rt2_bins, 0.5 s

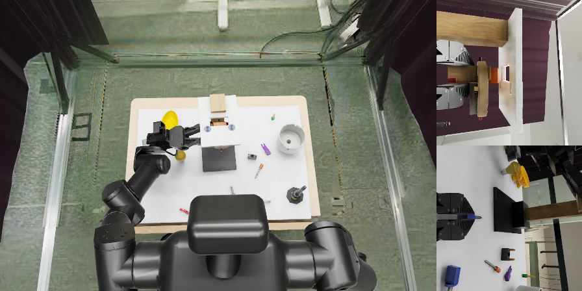R 231 -67 29, 90 25 -36, 22 -97 -12, 7. L 442 4 251, 4 -94 34, -100 -5 0, 28. Camera 3 16 1334, 34 -1 -94, -2 -100 1

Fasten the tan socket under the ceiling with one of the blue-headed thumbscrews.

0 129 125 128 192 142 130 255 128 128 128 128 128 128 222
